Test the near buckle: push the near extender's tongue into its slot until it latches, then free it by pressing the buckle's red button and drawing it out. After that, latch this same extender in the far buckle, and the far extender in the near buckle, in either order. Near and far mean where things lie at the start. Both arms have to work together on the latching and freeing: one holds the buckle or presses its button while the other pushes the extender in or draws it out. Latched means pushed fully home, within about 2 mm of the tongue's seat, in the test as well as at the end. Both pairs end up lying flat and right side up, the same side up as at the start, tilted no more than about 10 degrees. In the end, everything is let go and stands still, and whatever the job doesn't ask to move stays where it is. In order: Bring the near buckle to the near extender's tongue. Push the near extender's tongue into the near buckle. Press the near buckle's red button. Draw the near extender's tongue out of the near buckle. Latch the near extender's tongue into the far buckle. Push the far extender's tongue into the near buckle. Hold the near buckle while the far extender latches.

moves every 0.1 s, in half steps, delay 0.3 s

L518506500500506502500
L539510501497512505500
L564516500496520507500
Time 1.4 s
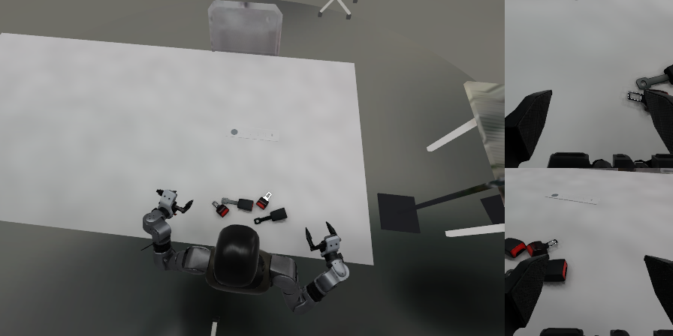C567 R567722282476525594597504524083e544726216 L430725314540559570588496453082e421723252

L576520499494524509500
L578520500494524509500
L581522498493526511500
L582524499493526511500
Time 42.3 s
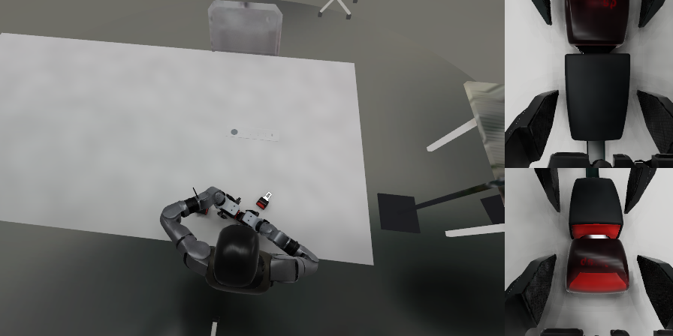C567 R491760297432558545554499584069e556728249 L478761304534591477448498415070e427702288

R569482547489524493490 L431476515501484496500
R546488533493516496500 L456484512503490497500
R548494534493518494482 L456488514503490497500
R558496542492520492482 L443490514503488497500
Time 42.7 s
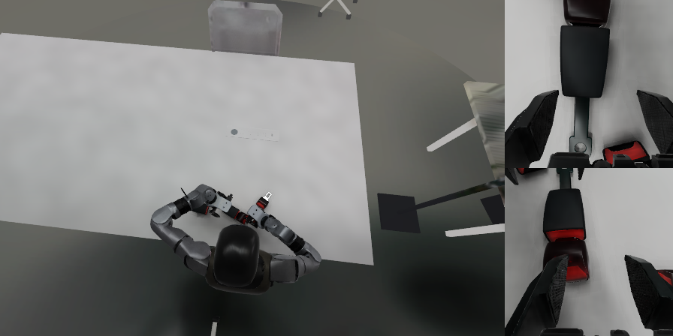C567 R499753303439562549562500578047e558726252 L468754305535591480454498411070e422696283

R570496551490524491490 L422490517503482497500
R553496537491518494500 L449490515503488497500
R550498534493518494482 L451494515503488497500
R552500535493518494482 L449496517503488497500
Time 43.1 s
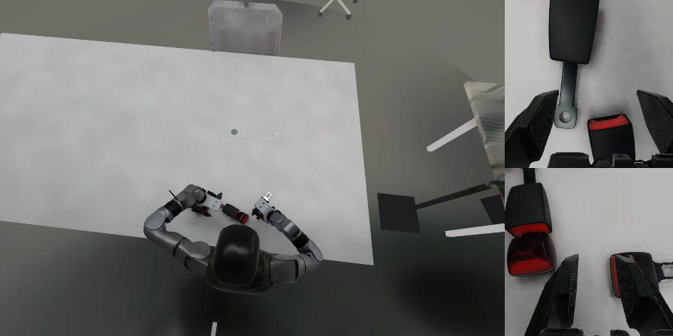C567 R510753310449568552572500570029e559724255 L457753306537591482462498408070e418694278

R555500537493518494490 L441498517502484499500
R548498534495516495500 L449496515502488499500
R537498527495514497500 L458496513502488499500
R530496523497512497495 L464496512502490499500
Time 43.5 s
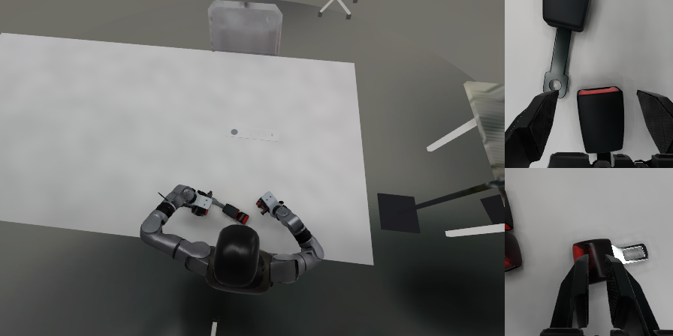C567 R519754315458573554579500562011e560723257 L448754307539591484467498405070e416693275

R526494520499510498495 L469494509502492499500
R520494519500508500500 L473494508502492500500
R519492517500506500500 L478494507502494500500
R519492517 L480496508502494500500e496506493
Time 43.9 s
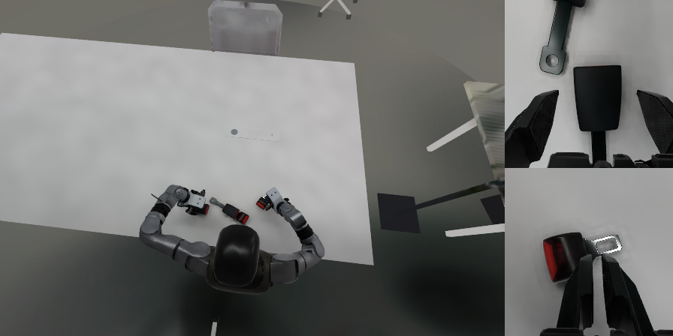C567 R523754318463576554582500557005e560721259 L443754308541590486471498404070e416693274

R517490516502506499500 L480496508502494500500e496508493
R514490518502506499500 L481492512504494501500
R514490518500506498500 L481488518508494502500
R513492515 L485492513506496501500
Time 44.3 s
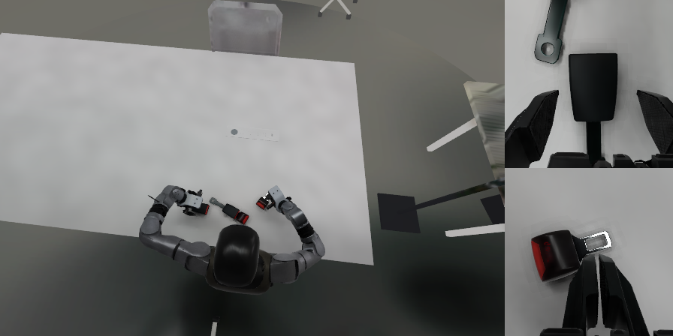C567 R526755320465577553584500555002e561721260 L440755307541590485474496404070e416694273

R508492510 L489494510
R504492507 L490494508
R504490509 L492494506
R504490509 L492494506
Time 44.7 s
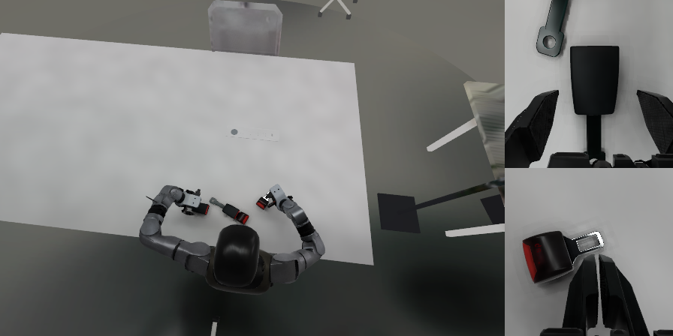C567 R527755321467578553585500553002e561720261 L438754309541590487474498403070e415694273

R504490509 L492494508
R504492507 L494494507
R503492505 L495496505
R501496502 L499496504
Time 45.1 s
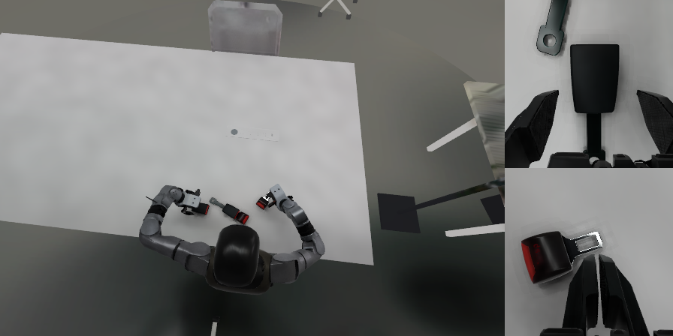C567 R528755321467578553585500553002e561720261 L438754309541590488475498403070e415694273

L501498502
L500498502
hold
hold
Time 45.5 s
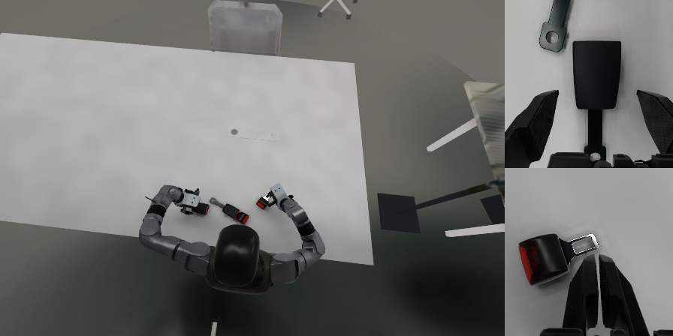C567 R528754322467577554585499552002e561720261 L437754309541591489475499403070e415694273

hold
R498508500
R496518499
R494540499
R495558495
R497558497
R496550499
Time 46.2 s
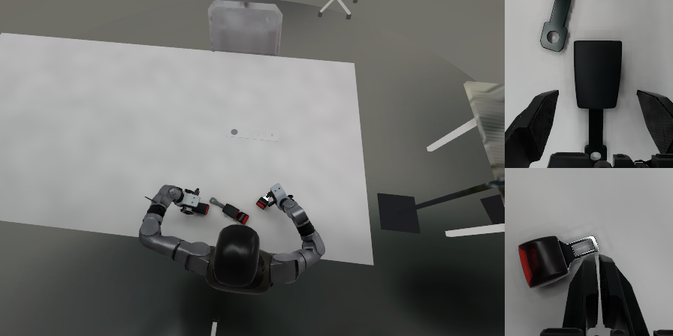C567 R528755322467577555585499553002e560720261 L437754309541591489475499403070e415694273

R486534509
R477522517
R469514528
R464510531
